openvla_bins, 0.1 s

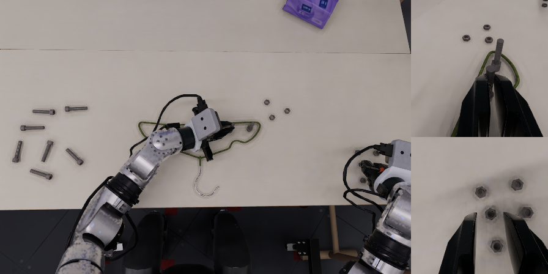R 376 64 701, 8 -34 94, 97 22 0, 24. L 54 -23 706, 86 -22 46, 36 90 -23, 7. Camera 719, 5 -25 -97

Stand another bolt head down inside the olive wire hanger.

128 128 128 128 128 128 77 128 128 128 127 128 128 0
